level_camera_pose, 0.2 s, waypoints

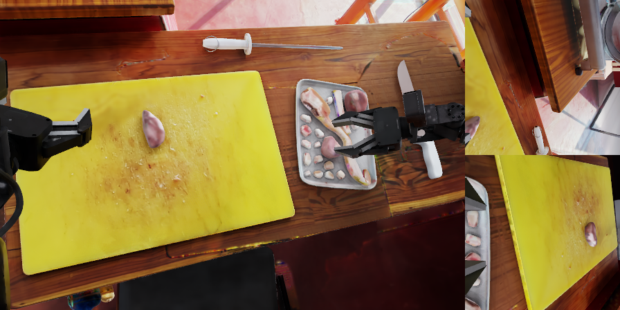R 391 604 234, -75 66 1, 2 1 100, 55. L -150 487 206, 18 58 79, 98 -2 -21, 107. Camera 705, 23 93 27, 97 -24 0
R598651309425566501502501600055 L462622301518558579598498479107

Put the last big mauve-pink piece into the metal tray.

R596651310424565503504500600056
